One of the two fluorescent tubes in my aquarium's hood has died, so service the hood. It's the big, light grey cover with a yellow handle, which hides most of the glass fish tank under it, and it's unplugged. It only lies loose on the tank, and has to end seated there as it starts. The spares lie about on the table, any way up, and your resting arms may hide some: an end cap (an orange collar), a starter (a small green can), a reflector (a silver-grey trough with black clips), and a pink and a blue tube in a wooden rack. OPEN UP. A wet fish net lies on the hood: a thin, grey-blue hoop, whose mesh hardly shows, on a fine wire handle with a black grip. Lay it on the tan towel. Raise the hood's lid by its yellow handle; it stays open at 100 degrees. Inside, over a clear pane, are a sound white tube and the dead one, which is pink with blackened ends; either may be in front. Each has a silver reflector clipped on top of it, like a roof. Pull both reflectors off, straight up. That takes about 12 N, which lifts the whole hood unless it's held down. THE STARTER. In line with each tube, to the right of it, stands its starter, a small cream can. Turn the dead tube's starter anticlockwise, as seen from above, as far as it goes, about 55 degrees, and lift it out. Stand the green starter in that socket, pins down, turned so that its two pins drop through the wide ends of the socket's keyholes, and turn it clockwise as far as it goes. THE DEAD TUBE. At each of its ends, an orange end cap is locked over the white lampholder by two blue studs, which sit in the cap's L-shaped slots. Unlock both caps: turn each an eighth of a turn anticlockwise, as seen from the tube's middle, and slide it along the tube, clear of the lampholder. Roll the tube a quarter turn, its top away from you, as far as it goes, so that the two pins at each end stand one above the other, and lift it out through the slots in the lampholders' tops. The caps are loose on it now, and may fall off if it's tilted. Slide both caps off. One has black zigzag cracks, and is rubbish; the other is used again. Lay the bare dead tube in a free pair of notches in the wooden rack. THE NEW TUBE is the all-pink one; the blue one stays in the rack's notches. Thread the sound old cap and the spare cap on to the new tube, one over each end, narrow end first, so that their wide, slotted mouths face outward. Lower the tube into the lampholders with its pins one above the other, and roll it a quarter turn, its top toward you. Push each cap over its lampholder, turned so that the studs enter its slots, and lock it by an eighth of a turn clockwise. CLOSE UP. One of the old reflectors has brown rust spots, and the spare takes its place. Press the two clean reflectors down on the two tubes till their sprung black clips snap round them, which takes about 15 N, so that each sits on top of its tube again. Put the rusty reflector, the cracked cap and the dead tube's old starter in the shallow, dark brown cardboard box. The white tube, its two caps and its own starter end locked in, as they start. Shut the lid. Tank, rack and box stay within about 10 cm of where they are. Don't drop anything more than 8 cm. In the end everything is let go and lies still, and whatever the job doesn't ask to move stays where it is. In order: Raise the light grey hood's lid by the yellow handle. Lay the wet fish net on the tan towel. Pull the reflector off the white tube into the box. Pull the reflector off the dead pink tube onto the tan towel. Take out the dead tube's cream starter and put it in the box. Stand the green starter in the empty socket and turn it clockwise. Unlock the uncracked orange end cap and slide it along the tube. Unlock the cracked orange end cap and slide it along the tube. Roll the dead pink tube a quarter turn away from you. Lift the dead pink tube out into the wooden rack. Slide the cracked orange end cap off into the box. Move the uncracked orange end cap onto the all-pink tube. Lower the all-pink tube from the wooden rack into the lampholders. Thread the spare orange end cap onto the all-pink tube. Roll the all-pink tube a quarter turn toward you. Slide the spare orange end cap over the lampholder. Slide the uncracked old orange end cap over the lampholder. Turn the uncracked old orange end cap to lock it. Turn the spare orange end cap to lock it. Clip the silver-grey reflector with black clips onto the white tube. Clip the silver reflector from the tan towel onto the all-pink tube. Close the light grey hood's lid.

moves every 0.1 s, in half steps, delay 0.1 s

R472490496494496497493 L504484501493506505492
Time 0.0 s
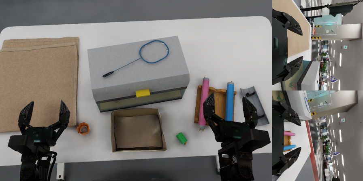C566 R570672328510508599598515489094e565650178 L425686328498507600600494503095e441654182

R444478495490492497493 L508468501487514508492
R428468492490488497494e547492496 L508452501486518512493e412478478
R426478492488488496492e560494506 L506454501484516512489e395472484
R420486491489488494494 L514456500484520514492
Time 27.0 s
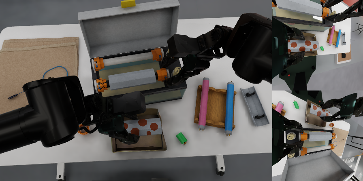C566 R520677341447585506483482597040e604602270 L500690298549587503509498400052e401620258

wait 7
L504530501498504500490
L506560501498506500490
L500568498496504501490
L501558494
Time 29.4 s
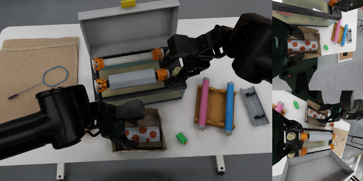C566 R520677341447585506483482597040e604602270 L500698297550587498506495400062e402621258

L487390518504498499500
L487398537504494499500
L487402551504494499500
L485430565504494501500
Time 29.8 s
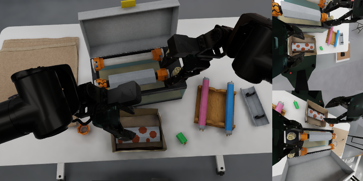C566 R520677341447585506483482597040e604602270 L497678302550587501508496400062e400614261

L486458571504494501500e511482520
L487474567502494500500e512488516
L489480565500494498500
L486484571500494498500
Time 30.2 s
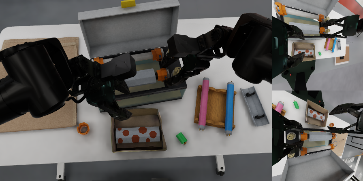C566 R520677341447585506483482597040e604602270 L495671316550586504512497401062e401610265

L485490565500494500500
L490492541
L494494531
L494494531502498500500
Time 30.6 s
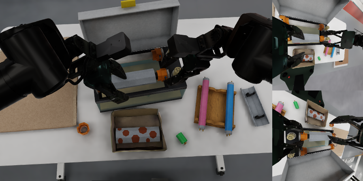C566 R520677341447585506483482597040e604602270 L492669326550586505515497401062e403608267

L494494531
L497496524
L497498520
L496498518500498500500
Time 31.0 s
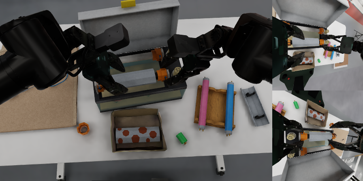C566 R520677341447585506483482597040e604602270 L491669331550586507516498401062e405606269

L498496516
L498496514
L498496514
L498498512
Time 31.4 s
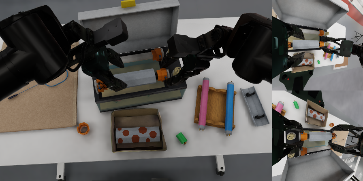C566 R520677341447585506483482597040e604602270 L491668334550586507517498402062e405606270

L499500506
hold
hold
hold
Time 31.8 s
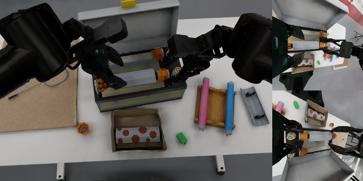C566 R520677341447585506483482597040e604602270 L491668335550586507517498402062e407606270

L514526504500498502500
L529552506498496502500
L525544497
L517534496
L516530504
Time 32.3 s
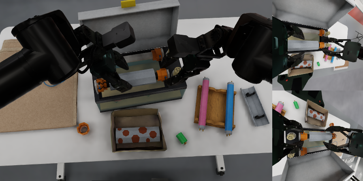C566 R520677341447585506483482597040e604602270 L494675336549587508519498402062e410609271

L514526498
L506516497
L502504500500500502460
L502504500500500502460
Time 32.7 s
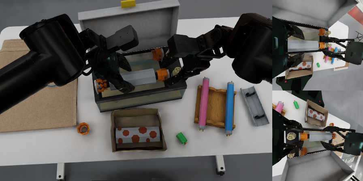C566 R520677341447585506483482597040e604602270 L496678336549587507519497402055e412610272

L502502500500500500460
L500500500500500500460
L500500500500500500460
L500500500500500500460
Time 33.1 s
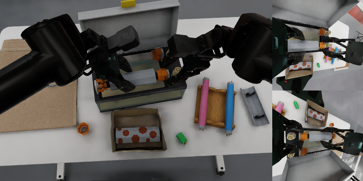C566 R520677341447585506483482597040e604602270 L496678336549587507519497402052e412610272

L500486500
L500474500
L502454500
L504436503
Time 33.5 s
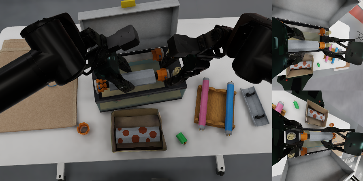C566 R520677341447585506483482597040e604602270 L496676336548588506520497402052e411609272

L483436490
L455456474
L449474475
L449490473
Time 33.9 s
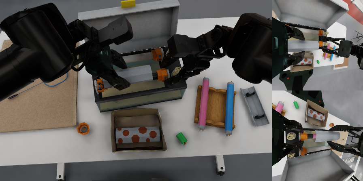C566 R520677341447585506483482597040e604602270 L490666332549587507519497402052e405605269

L442502466500502500490
L433510461
L455508474
R500500500500500500514 L455508472
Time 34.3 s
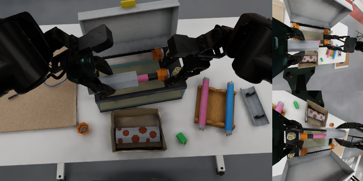C566 R520677341447585506483482597040e604602270 L480667326549587507518497402052e395604262

R500500500500500500513 L448506465500502498490
R500500500500500500511 L433510459
R497492504502500500505 L453508472
R497492506 L455508472500502502490
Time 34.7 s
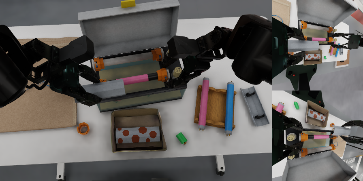C566 R520679341448585505483483597051e604602270 L470669320549587506518497402052e387603253

R496494503 L448506465e465498447
R498496502 L433512459e458494434
L456508470
L454508470
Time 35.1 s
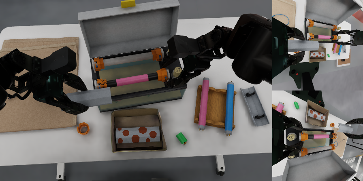C566 R520678341448585506483483597052e604602270 L460670314549587506517498401052e381601243

L448506465
L431512458500500500490
L455508472
R512482500498506500500 L454508470
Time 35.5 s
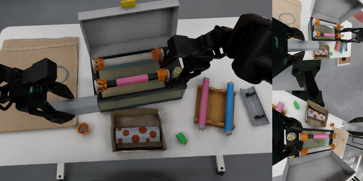C566 R520678341448585506483483597052e605601270 L450672308549587507516498401052e376597233

R524466499496510497500 L448508463
R530456500496512497500 L431512456498500502490
R518472498498508500500 L454510468
R512486500496512497500 L456516470
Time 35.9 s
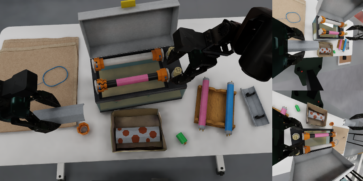C566 R525671341449586508489484598052e607599269 L441673301550587506515498401052e373592224

R512492498493520495500 L448522465500502500490
R512488500493522495500 L431530460
R506490499496512497500 L453520474
R508494499496514497495 L465534477
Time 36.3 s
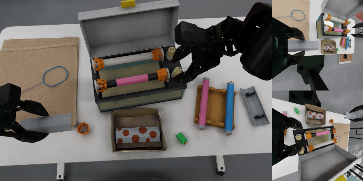C566 R527670341453588511501488599052e608597269 L431677295550587505514498401052e371588218

R512494500492520497495 L467550477500502500490
R512492502492522497500 L456566470
R504494501496514497500 L470542480
R504494499496512497500 L478544483
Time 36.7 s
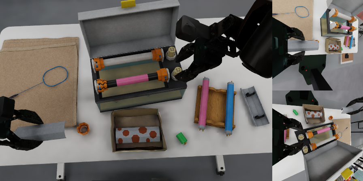C566 R529669342457589513515492599048e607596270 L426686291550587505513498401052e371588216

R508494499494518497500 L480556487500502500490
R510492501493520495500 L476572481
R504494499494514497500 L486550486
R504494501496514497495 L489542488
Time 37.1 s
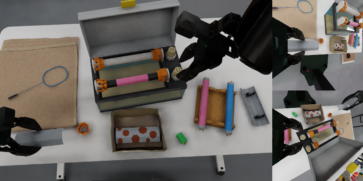C566 R531668342461591515526495596048e606596271 L422697289550587505512498401052e372591217

R508496501496516497495 L491538493
R504496497494512497500 L491540489
R504498497494510499500 L493532493
R504498501496510499500 L495526493
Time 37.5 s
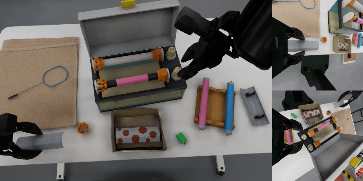C566 R533667342464592516535498594043e604596272 L420704289550587505512498401052e372594219

R504500501498508498500 L497520496
R504500499496510497500 L499518496
R506500497494514497500 L500516498
R508498499494516497500 L500516498
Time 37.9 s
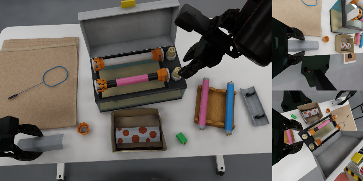C566 R534666342467593517542498591043e602597273 L419707288550587505512498401052e372596220

R506498499494514499500 L500516498
R506498499494512499500 L500514498
R504500499496508499500 L500508498
hold
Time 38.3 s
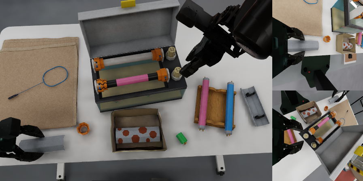C566 R535665342470594517549500587043e601597274 L419710288550587505512498401052e373597221

R500504498
R501504496
R501504496
R500502498e502492500
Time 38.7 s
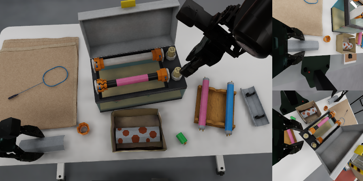C566 R535665342470594517550501587043e600597274 L419710288550587505512498401052e373597221

Re502490500
R502498502
hold
hold
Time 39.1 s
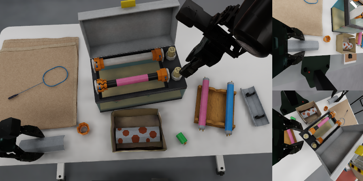C566 R535665342470594517550501587043e601597274 L419710288550587505512498401052e373597221

hold
hold
hold
hold
R491528505502498500494 L500500500500502500515
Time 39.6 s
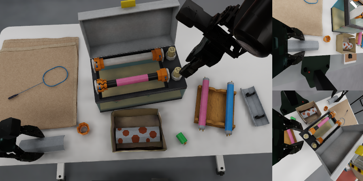C566 R535665342470594516550501587043e600597275 L419710288550587505512498401052e373597221

R483554508502498498494 L500500500500502500515
R484560502498500498494 L500500500500500500513
R484544502 L500500500500500500506
R494524503
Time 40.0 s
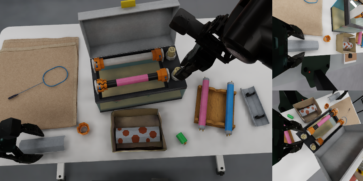C566 R532674344470594517549500587037e598600275 L419710288550587504512498401064e373597221

R496514499e502494502
R498506500500500500494e504486501 L484472498
R504502503502500500494 L470446498
R504500503502500500488 L463440503
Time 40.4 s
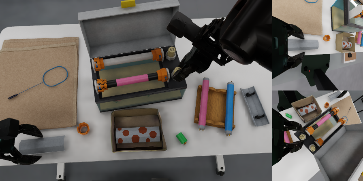C566 R532676344470594517549500587032e598600275 L417705287550586503512497401065e372595219

R500500500500500500488 L481466506
R496502497498500500488 L496488503
R498502498500500500488 L502496502
R498502500500500500488
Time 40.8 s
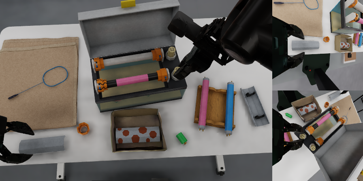C566 R532676344470594518550500587023e598600275 L414702287550587504512498401065e372592217

R498502500500500500494
R500500500500500500494
R500500498500488500494 L509470509
R498500498500478500504 L518444517500498500500
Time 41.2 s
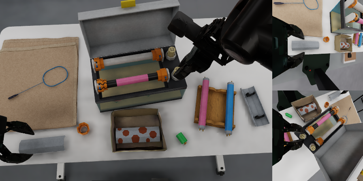C566 R532676344469594517547500588023e598599275 L415700287550587503512497401065e371591217

R500502498500474500500 L521428523
R500502498500484498500 L512456514
R500500498500486498500 L517460520500500500494
R500500498498478500500 L527454524496498501494
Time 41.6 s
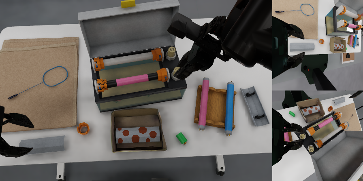C566 R532676344468594513534499594023e600596275 L418690290550587503513496401064e371588216

R500502498498474500500 L539440538
R502502498500474500500 L549452543502500498500
R500500498500476500500 L554466548
R500500498500476500500 L560472548500500498500
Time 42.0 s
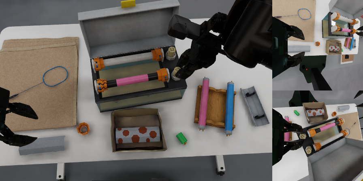C566 R532676343466594506516499599023e600593276 L426681298549587504515496401060e372590220

R500502498500474500500 L560476548
R500502498500474500500 L562478551500498498500
R502500498498476498500 L562482551
R500500498498486498500 L540486532
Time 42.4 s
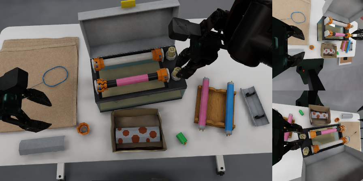C566 R532676343465594500497499600023e599592276 L438677307550587503516495401060e374596229

R500500498500486500500 L538488533500500500494
R500500498500478500500 L543488542498498502494e524536548
R502500498498474500500 L562482551500500498495e532540559
R500502500498486500500 L540490532
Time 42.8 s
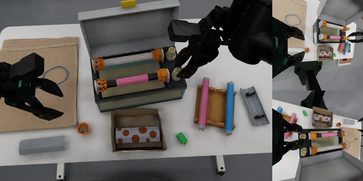C566 R532676343466594494483500599023e598592277 L446674315550587503517494402055e378601238

R502502500500486500500 L536492529
R502500500500478500500 L543488542
R502500498500476500500 L560482550500500500500
R502500500500486500500 L536490531
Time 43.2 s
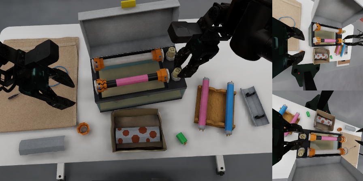C566 R532676343467594490470499595023e596592278 L454672322550587503517494402054e384605246

R502500500500486498500 L538490531498498500500
R502500500500480498500 L543490540
R502500500500476500500 L562484549
R502500500500486500500 L536490529
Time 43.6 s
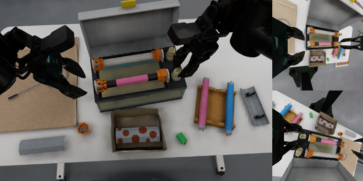C566 R532676343469594486457499590023e594593279 L463669329550587503518493402054e390606254

R502488500 L515496510
R500472500
R491452489498508500500
R483440478500518500500
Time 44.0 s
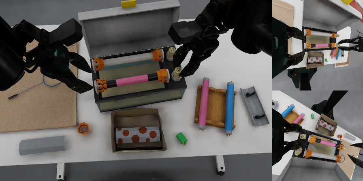C566 R532672342469594485458501591023e595591279 L465669331550587503518493402054e392607258

R468464465502526500500
R459494456502532500500e529504482
R459512446500534500500e520518485
R457512446500536502500
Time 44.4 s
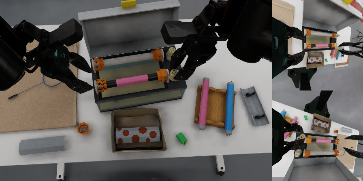C566 R526669335467594494482500598023e600590276 L465669331550587503518493402054e393607258

R451512443500532502500
R459510446500534502500
R459512448500534502500
R458512450500534502500
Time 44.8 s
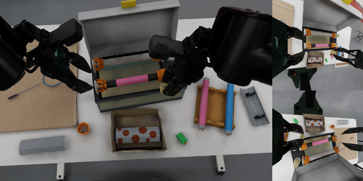C566 R518673324466594503508499600023e599597275 L465669331550587503518493402054e393607258

R460516452498534502500
R463520457498536502500
R467530461500536502500
R469536464497536504500e469560488
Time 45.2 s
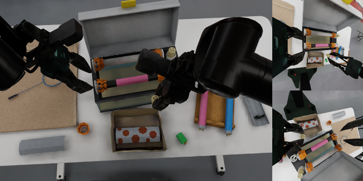C566 R510677315468594512532499595023e593611274 L465669331550587503518493402054e393607258

R483550478498540502500
R485564480498544500500
R489574478496536499500
R492570483496524501500e509522481
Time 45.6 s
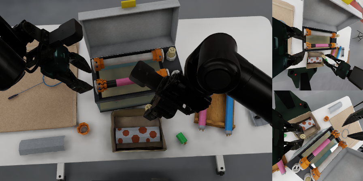C566 R507688313472594520554498584023e589621271 L465669331550587503518493402054e393607258

R498554488496514501500e521494495
R506530499500506498500
R502524498
R502524502
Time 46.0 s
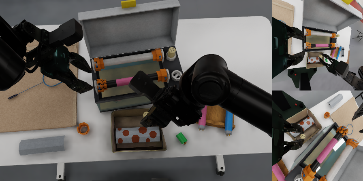C566 R507696311472594521559500581023e590623268 L465669331550587503518493402054e393607258

R502522498e509484505
R502518500e511478510
R506514503
R502514502
